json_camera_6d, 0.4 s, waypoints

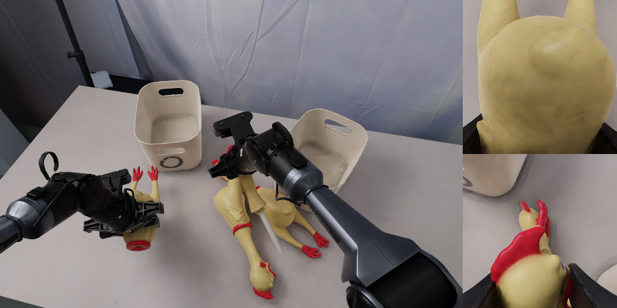R 17 19 690, -20 13 97, 90 -36 23, 47. L -206 161 665, 18 47 86, 96 -26 -6, 70. Camera 723, 0 -61 -79
{"right": {"position": [0.017, 0.019, 0.690], "rotation": [-0.384, -0.922, 0.045, 0.902, -0.365, 0.230], "gripper": 0.047}, "left": {"position": [-0.206, 0.161, 0.665], "rotation": [-0.196, -0.843, 0.502, 0.963, -0.262, -0.063], "gripper": 0.070}}

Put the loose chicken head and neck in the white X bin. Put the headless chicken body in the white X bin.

{"right": {"position": [0.078, -0.091, 0.616], "rotation": [-0.506, -0.855, -0.117, 0.862, -0.504, -0.048], "gripper": 0.003}, "left": {"position": [-0.205, 0.159, 0.664], "rotation": [-0.197, -0.844, 0.499, 0.963, -0.262, -0.064], "gripper": 0.029}}
